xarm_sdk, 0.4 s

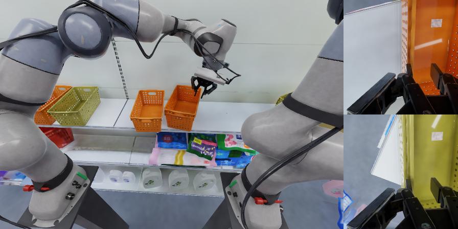R 373 -827 193, 12 9 -99, 86 48 15, 34. L 418 -189 181, 4 20 -98, 23 95 20, 34. Camera -227 -74 622, 74 4 -68, 5 -100 0
right.set_servo_cartesian([373.3, -827.1, 193.3, 171.2, -1.0, 119.5])
right.set_gripper_position(330)
left.set_servo_cartesian([418.2, -188.8, 180.7, 168.4, -0.6, 166.8])
left.set_gripper_position(326)

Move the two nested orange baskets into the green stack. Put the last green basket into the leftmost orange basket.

right.set_servo_cartesian([359.9, -764.7, 268.2, 171.6, -1.7, 122.2])
right.set_gripper_position(329)
left.set_servo_cartesian([410.9, -137.1, 242.8, 168.9, -2.6, 167.7])
left.set_gripper_position(330)
